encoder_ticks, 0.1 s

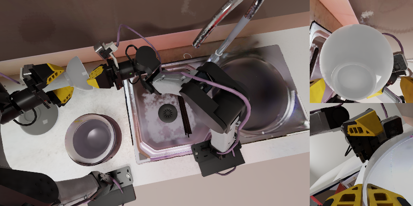R joints 31 117 61 72 -63 50, 328 139 236, -8 99 13, 81 14 -57, 4. L joints 25 100 78 -67 73 -10, 354 218 233, 41 -87 -29, 26 -20 95, 84. Camera 98 3 699, 22 -7 -97, -29 -96 0
2402,3381,2747,2872,1333,2616,4,2327,3182,2939,1285,2880,1931,84

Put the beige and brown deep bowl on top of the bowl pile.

2401,3376,2747,2879,1332,2612,0,2327,3189,2945,1284,2880,1935,94
